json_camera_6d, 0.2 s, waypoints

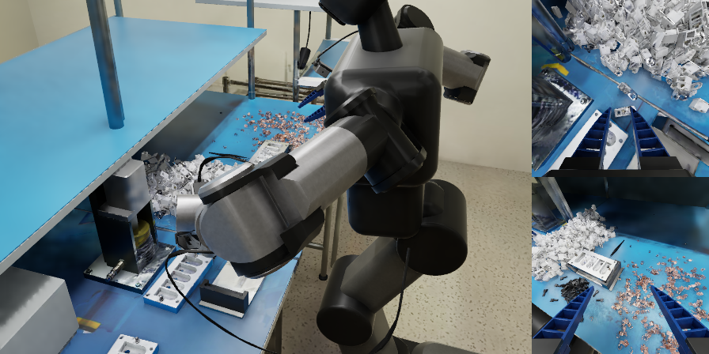R 123 -200 1475, -80 55 23, -11 -52 85, 102. L -145 153 1099, -17 31 93, 96 -15 23, 35. Camera 755, 0 -84 -54
{"right": {"position": [0.123, -0.200, 1.475], "rotation": [-0.586, -0.659, -0.473, -0.105, -0.516, 0.850], "gripper": 0.102}, "left": {"position": [-0.145, 0.153, 1.099], "rotation": [-0.213, -0.937, 0.276, 0.962, -0.151, 0.228], "gripper": 0.035}}

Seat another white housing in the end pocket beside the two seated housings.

{"right": {"position": [0.123, -0.200, 1.475], "rotation": [-0.586, -0.659, -0.472, -0.105, -0.516, 0.850], "gripper": 0.102}, "left": {"position": [-0.145, 0.156, 1.101], "rotation": [-0.213, -0.938, 0.275, 0.962, -0.152, 0.228], "gripper": 0.034}}
